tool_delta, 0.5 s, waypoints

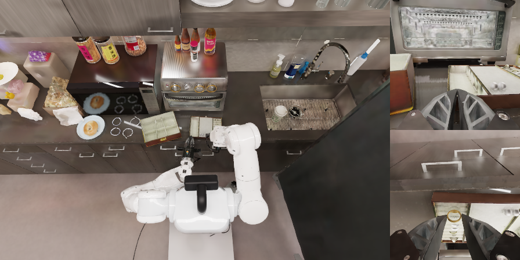R 130 1199 591, 2 88 47, -100 0 4, 21. L -36 1224 589, 12 6 99, 99 0 -12, 0. Camera 1253, -1 88 47, 100 1 0

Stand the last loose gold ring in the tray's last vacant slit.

R505502514500500500494 L497500500500499500500
